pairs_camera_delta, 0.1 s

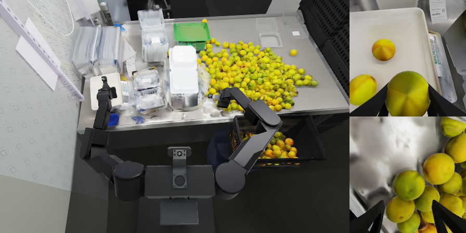R 317 -98 1297, 2 20 98, 17 -97 19, 62. L -414 -163 1233, -11 -30 95, 99 -14 7, 43. Camera 1403, 1 -46 -89

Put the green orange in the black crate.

R: position x=+1 y=+1 z=+1 rotation rx=-0.2 ry=+0.2 rz=-0.1 grip=-1 | L: position x=-6 y=+1 z=-1 rotation rx=-0.2 ry=-0.4 rz=-0.4 grip=-5
